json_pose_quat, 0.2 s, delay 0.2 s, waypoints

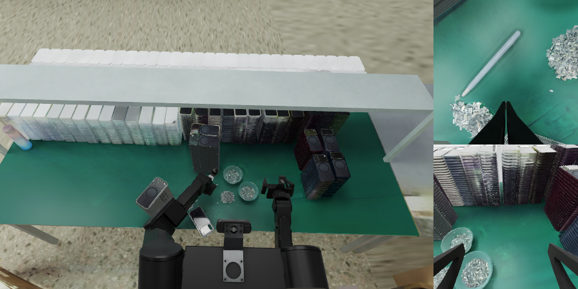R 439 -236 267, 93 -1 -37, -1 -100 -1, 99. L 470 101 64, 12 -6 -99, -54 -84 -1, 2. Camera -108 48 1356, 57 0 -82, 2 -100 1
{"right": {"position": [0.439, -0.236, 0.267], "rotation": [0.002, -0.827, 0.010, -0.562], "gripper": 0.099}, "left": {"position": [0.470, 0.101, 0.064], "rotation": [0.012, 0.957, -0.281, 0.066], "gripper": 0.002}}

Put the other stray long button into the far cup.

{"left": {"position": [0.532, -0.009, 0.096], "rotation": [0.053, 0.942, -0.287, 0.164], "gripper": 0.000}}
